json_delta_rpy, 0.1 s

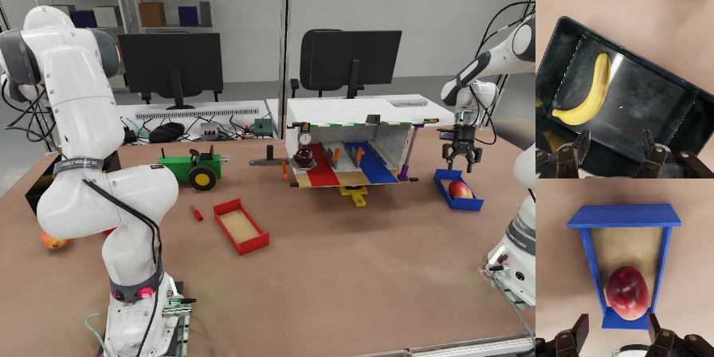R 410 -611 103, -55 21 -81, -28 -96 -7, 65. L 592 874 189, 1 1 -100, -86 -52 -1, 59. Camera -546 287 723, 84 -11 -53, -13 -99 1

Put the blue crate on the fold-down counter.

{"right": {"position": {"x": 7.9, "y": -12.9, "z": -3.7}, "rotation": {"roll": -0.3, "pitch": 0.0, "yaw": -0.1}, "grip": 0.43}, "left": {"grip": 0.71}}
